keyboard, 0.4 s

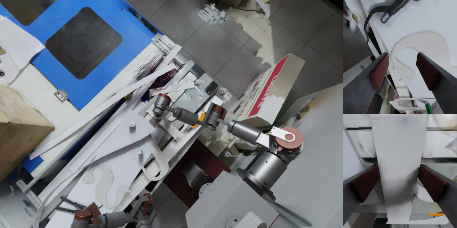R -73 1251 165, -1 100 0, 68 1 73, 60. L -413 1168 -403, 0 100 0, -56 0 83, 44. Camera 1271, 0 99 16, 100 0 0

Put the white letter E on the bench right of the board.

R> a1 f3 w2 x41
